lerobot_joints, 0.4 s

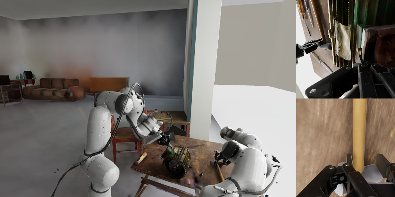R joints -16 70 24 -47 3 100 -22, 734 -258 47, -20 44 -87, -22 85 48, 46. L joints -15 7 5 -130 -69 141 40, 573 103 213, 26 -64 -72, 4 76 -65, 5. Camera -499 -203 840, 89 41 -22, 42 -91 0
{"right_j1.pos": -16.0, "right_j2.pos": 70.1, "right_j3.pos": 24.1, "right_j4.pos": -47.0, "right_j5.pos": 2.5, "right_j6.pos": 100.3, "right_j7.pos": -22.4, "right_grip.pos": 52, "left_j1.pos": -15.3, "left_j2.pos": 6.9, "left_j3.pos": 5.1, "left_j4.pos": -129.8, "left_j5.pos": -69.4, "left_j6.pos": 140.8, "left_j7.pos": 39.9, "left_grip.pos": 5}

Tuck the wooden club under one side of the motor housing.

{"right_j1.pos": -16.7, "right_j2.pos": 70.3, "right_j3.pos": 24.1, "right_j4.pos": -48.5, "right_j5.pos": 2.8, "right_j6.pos": 103.3, "right_j7.pos": -22.4, "right_grip.pos": 52, "left_j1.pos": -22.5, "left_j2.pos": 5.0, "left_j3.pos": 1.9, "left_j4.pos": -129.8, "left_j5.pos": -48.9, "left_j6.pos": 152.9, "left_j7.pos": 15.9, "left_grip.pos": 0}
